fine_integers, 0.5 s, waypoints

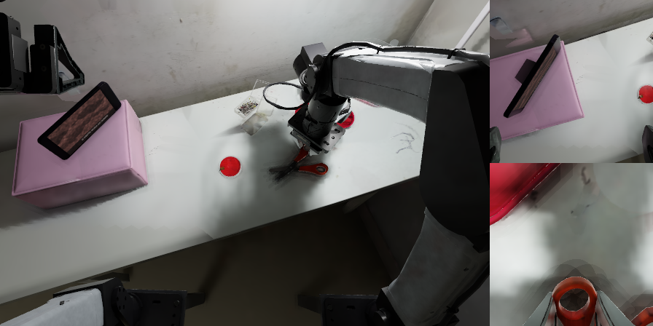R 348 -124 22, 0 1 -100, -66 -76 -1, 28. L 276 272 324, 49 0 -87, 1 -100 1, 98. Camera 48 5 569, 42 3 -91, 2 -100 -2
34788,-12427,2166,-29363,10966,-2,2762,27589,27165,32422,30332,221,7867,9820

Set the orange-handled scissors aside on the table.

34821,-12230,1550,-29428,10963,88,2263,27589,27164,32428,30330,221,7869,9820
